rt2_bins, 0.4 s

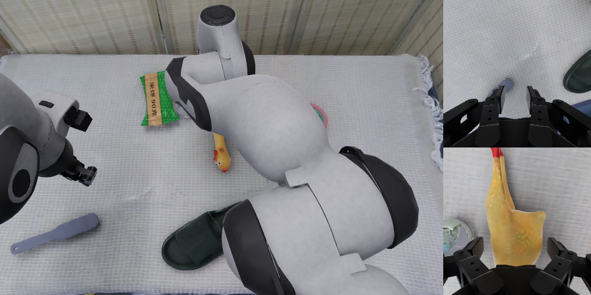R 690 -18 49, 0 0 -100, 10 -99 0, 85. L 396 254 249, 0 0 -100, -32 -95 0, 30. Camera 208 -28 863, 38 0 -92, 1 -100 1

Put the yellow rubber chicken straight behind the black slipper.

0 128 128 188 128 128 128 0 128 128 128 128 128 128 164
